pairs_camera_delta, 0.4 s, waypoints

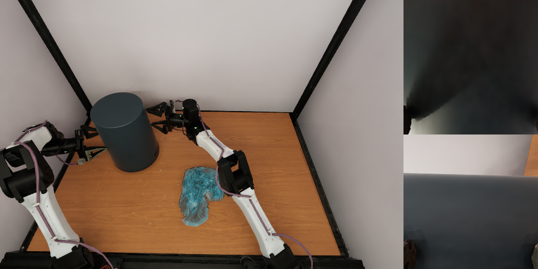R -215 -72 856, -99 -10 8, 1 58 81, 90. L -413 22 819, 89 -18 41, -41 -70 58, 90. Camera 811, 1 -63 -78

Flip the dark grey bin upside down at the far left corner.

R: position x=-10 y=+33 z=+22 rotation rx=-3.6 ry=-0.3 rz=-3.6 | L: position x=-4 y=-2 z=+1 rotation rx=+0.8 ry=+0.6 rz=-2.3
